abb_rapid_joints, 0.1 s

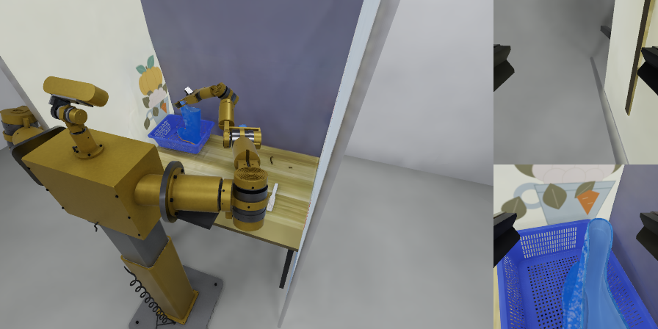R joints -20 99 92 -31 42 59 -63, 642 177 316, 32 82 -47, 95 -30 12, 89. L joints 21 45 -57 -112 -91 135 -75, 344 487 164, -2 0 -100, 0 -100 0, 91. Camera -390 -581 995, 68 24 -69, 33 -94 0
T_ROB_R: MoveAbsJ [-20.3,99.3,91.6,-30.9,42.1,59.4,-63.1], vmax, fine, tool0;
T_ROB_R: g_MoveTo 89.3;
T_ROB_L: MoveAbsJ [21.0,44.5,-56.8,-111.5,-91.3,134.9,-74.7], vmax, fine, tool0;
T_ROB_L: g_MoveTo 91.0;

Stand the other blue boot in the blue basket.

T_ROB_R: MoveAbsJ [-20.3,99.0,90.7,-31.2,42.3,59.1,-62.8], vmax, fine, tool0;
T_ROB_R: g_MoveTo 91.0;
